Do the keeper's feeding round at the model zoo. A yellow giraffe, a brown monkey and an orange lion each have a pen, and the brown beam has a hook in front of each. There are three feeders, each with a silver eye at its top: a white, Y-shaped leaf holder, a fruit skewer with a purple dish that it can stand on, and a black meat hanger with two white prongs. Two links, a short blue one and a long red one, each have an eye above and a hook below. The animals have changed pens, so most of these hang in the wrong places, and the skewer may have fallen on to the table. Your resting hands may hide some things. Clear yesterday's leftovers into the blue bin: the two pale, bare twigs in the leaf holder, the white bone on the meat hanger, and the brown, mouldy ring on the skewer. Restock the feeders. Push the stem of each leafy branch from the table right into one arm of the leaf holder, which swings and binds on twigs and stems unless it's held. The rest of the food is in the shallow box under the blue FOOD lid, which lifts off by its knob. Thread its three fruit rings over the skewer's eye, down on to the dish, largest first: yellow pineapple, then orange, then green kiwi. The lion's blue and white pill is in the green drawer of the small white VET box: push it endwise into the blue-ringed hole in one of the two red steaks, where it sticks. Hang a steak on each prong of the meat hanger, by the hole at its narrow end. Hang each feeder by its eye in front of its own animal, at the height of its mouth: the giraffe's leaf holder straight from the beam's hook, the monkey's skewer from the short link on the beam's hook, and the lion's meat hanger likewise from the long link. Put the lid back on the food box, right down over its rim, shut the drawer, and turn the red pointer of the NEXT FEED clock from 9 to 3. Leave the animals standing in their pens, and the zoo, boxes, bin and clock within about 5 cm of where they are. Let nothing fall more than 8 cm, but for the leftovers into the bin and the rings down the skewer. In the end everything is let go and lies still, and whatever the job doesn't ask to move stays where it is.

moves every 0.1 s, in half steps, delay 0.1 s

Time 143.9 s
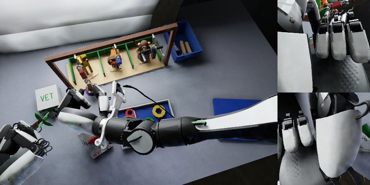C568 R461630305486556582599500517024 L421619276465557574591505540012

R495520505510504502500
R495520505508504501500
R495518503
R500512502
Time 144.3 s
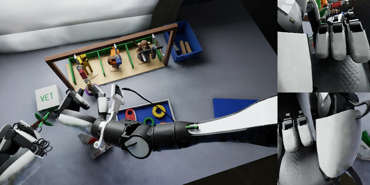C568 R460632306487551585599501515024 L421619276465557574591505540012

R502506502
R502504502
R502504502
R504504503
R504502501
R502502502
